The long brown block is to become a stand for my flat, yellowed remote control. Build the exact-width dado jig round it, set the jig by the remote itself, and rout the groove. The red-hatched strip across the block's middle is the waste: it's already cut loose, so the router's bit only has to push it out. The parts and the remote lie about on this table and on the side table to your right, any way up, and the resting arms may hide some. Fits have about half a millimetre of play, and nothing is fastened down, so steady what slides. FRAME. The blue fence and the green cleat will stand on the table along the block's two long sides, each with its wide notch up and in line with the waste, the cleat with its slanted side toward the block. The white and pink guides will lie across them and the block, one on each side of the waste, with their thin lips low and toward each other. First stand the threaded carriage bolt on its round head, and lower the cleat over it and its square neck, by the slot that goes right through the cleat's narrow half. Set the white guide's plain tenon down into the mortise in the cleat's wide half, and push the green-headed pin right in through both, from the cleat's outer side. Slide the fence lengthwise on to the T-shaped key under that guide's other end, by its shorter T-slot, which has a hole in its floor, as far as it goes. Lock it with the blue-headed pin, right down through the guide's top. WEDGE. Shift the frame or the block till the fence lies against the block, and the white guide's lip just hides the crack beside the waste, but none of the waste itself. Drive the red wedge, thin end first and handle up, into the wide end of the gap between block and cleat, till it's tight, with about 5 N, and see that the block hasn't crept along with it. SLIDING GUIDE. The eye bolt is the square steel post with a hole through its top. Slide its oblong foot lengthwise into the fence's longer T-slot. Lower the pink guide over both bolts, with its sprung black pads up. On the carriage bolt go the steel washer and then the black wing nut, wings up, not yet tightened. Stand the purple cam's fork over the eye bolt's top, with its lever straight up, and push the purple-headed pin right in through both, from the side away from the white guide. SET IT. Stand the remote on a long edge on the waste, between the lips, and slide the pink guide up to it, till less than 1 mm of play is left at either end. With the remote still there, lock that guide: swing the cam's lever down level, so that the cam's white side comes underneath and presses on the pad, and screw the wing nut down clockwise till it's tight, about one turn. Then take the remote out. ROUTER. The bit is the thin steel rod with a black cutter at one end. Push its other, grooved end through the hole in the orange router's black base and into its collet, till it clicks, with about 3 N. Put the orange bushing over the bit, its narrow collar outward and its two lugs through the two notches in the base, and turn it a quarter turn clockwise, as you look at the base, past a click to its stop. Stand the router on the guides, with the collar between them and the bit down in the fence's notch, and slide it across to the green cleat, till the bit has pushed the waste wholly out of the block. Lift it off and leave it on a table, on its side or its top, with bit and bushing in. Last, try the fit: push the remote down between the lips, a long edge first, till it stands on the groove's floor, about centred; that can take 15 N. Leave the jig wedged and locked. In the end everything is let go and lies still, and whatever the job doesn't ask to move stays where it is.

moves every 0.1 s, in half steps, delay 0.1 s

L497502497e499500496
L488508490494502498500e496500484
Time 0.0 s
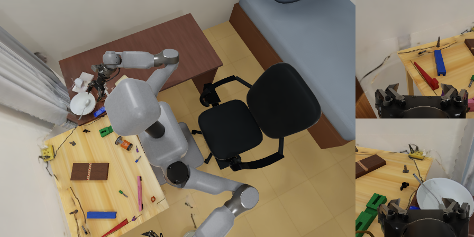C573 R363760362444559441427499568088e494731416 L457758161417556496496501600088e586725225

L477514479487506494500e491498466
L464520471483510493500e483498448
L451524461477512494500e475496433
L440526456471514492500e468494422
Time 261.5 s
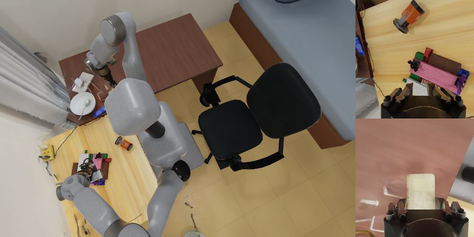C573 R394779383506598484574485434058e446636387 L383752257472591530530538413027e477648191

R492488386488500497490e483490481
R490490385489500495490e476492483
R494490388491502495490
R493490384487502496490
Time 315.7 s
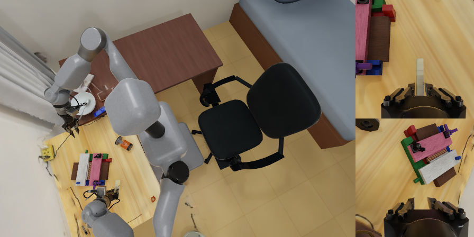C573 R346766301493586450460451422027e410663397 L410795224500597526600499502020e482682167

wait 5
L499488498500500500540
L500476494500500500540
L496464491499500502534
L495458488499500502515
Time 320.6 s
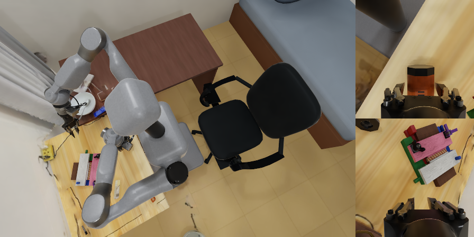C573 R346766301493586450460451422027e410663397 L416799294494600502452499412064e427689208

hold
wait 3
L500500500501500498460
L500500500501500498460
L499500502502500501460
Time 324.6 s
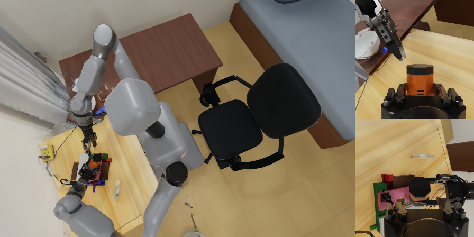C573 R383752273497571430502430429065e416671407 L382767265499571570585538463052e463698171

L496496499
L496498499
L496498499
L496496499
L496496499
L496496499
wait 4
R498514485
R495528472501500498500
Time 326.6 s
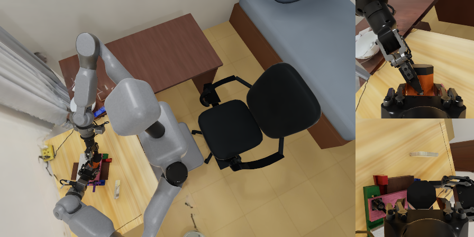C573 R382765261497571430501430429065e402664390 L382766265498571571585538464052e463698171

R499504496
hold
hold
hold
R499500498500500500460
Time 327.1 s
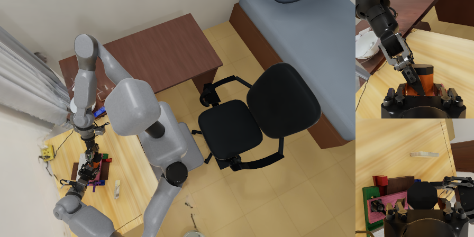C573 R382766260498571430501430429065e401664388 L382766265498571571585538464052e463698171

R499500498500500500460
R500500500500500500460
R500500500500500500460
R500500500500500500460
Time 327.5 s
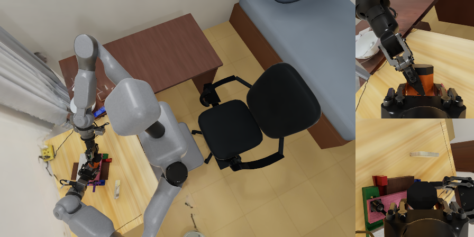C573 R382766260498571430502430429052e400664388 L382766265498571571585538464052e463698171

R500500500500500500460
hold
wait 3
L500500500500500500514
L500500500500500500507
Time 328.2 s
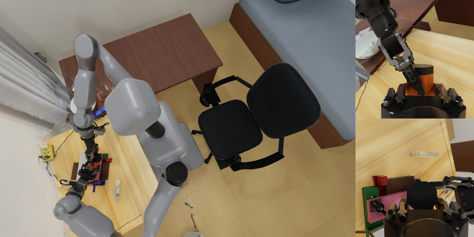C573 R382766260498571430502430429052e400664388 L382766265498571571585538464052e463698171

L500500500500500500505
hold
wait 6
R500508508 L501492490
R499518518 L499482481
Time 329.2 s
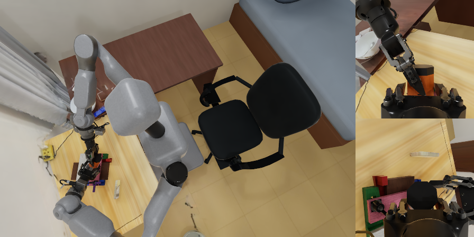C573 R382767261497571430502430429052e401665389 L382766264499571571585538464059e463697170

R499508518496486505490 L497470472
R498494516492472514490 L496464470
R486466492486466521490 L495462465
R483448470485460523490 L496460462
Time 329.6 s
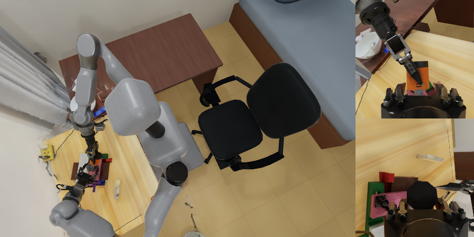C573 R382766263504568427521428434052e400668391 L382760258499571571585538463059e467696169

R479450455484454527490 L494466438495486496500
R479464450484454527490 L490474416492474492500
R481478455488466520490 L488494393489468487500e542466491
R482484462490474514490 L486512380487464486500e539466494
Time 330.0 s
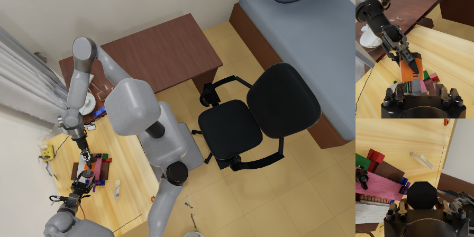C573 R380758254515562423550428452052e397668387 L381756245494574567591532473059e472693167

R489492480494486507490 L485524373485462486500
R495494495 L483544354482458483500
R501496498e503486490 L486540370486460484500
Re503484488 L483532381485464486500
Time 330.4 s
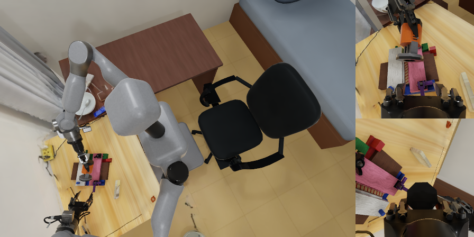C573 R378757251519560423557429459052e394668383 L378761220486581557598520496059e478689166

L486536380486464484500e499482504
L484540379486462484500e492482508
L484542379485462486500
L483544381485462486500
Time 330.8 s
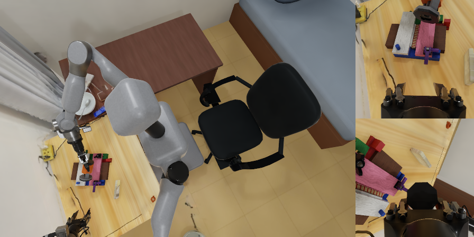C573 R378757251519560423557429459052e394666381 L375770193481589542597509524059e477687167

L485550384486462484500
L484556387486462484500
Re503486490 L483564389486462484500
Re503484488 L482570393486460484500e440516521
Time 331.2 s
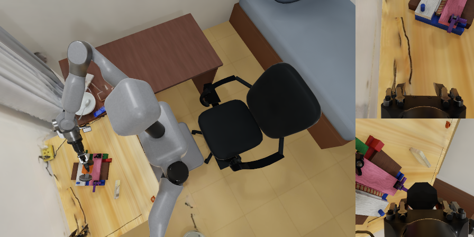C573 R378757251519560422557429459052e394666381 L372779172482594529589503546059e472688168

L485568427487468486500e447516520
L491564456489476489500
L496538486495488495500
L501514498
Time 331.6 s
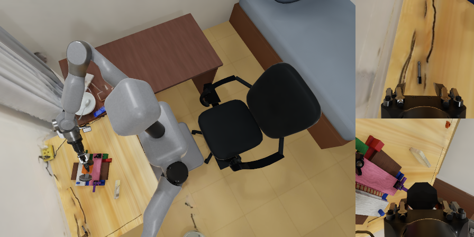C573 R378757251519560422557429459052e394664380 L369793159486597518577500563059e463692172

hold
hold
L498508501500500500464
L497516503500500500464
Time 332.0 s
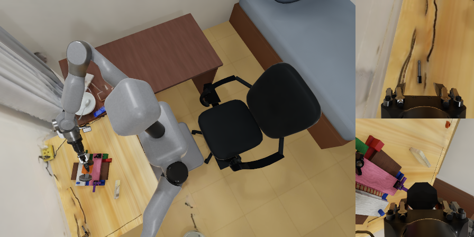C573 R378757251519560422557429459052e394664380 L369793159486597517577500564054e463693172

L496520507502500499476
L498518508502500499493
L496516505
L496516505
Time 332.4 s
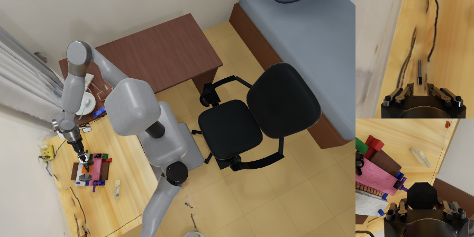C573 R378757251519560422557429459052e394664380 L369797159486597518577499564024e461695172

L495522509
L495526509
L495522509
L496514507
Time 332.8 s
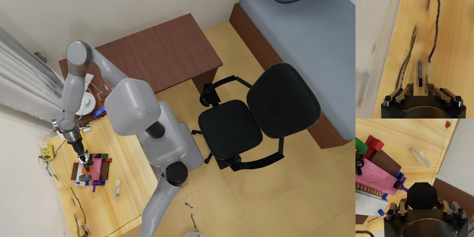C573 R378757251519560422557429459052e394664380 L369801160486597518577499564024e460696172

L496506505
L497502503
L497502503
L499502504
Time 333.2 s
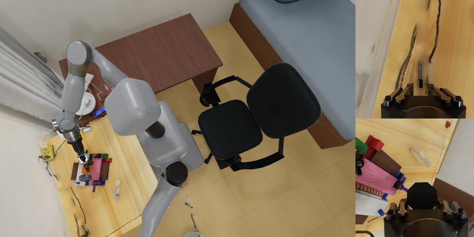C573 R378757251519560422557429459052e394664380 L368802160486597518577499564024e460697172

L499502504
L499502504
L501502504
L501502504
L501502504
L501502504
L501502504
L499502504
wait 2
L501502502500498500476
L501502502500498500476
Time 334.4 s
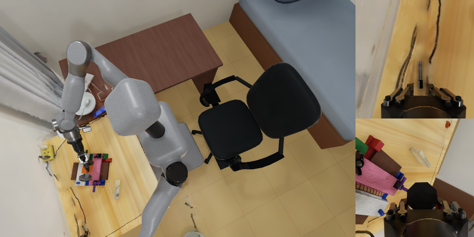C573 R378757251519560422557429459052e394664380 L368802161486597518577499564014e460697172

L499500502500500500486
L500498500500500500491
L501498498500500500491
L501500498500500500491
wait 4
L500488500
L498476501
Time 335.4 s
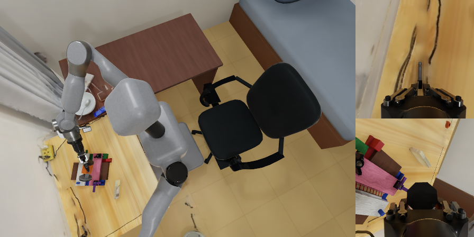C573 R378757251519560422557429459052e394664380 L368802161486597518577499564009e461696172

L496452505501504504491
L495436509502508509491
L495426542506522522491
L494422575507532533491
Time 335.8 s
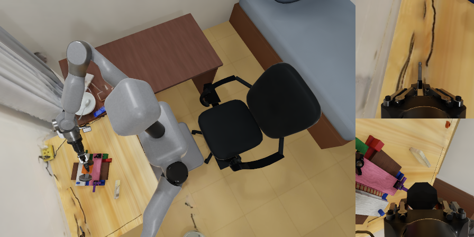C573 R378757251519560422557429459052e394664380 L368793163482596520580502560009e465693171

L500432604510538540491
L499438622511542543491
L502450627512542541491
L502452627512542541491
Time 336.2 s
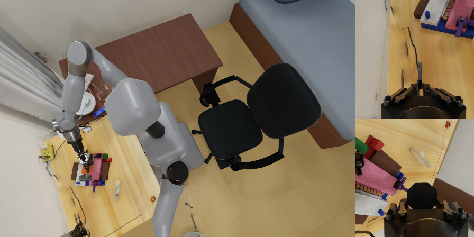C573 R378757251519560422557429459052e394664380 L366779186461585536590527535009e482690165

L504456626510540540491
L504460626510540540491
L510462627509538536491
L513462624509534534491
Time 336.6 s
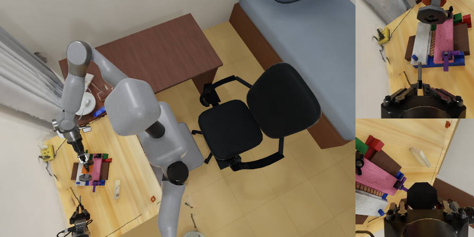C573 R378757251519560422557429459052e394664380 L366771208452571552586549514009e490693163

L513466603508526525491
L515476579506518516491
L507484541502508509491
L504494514
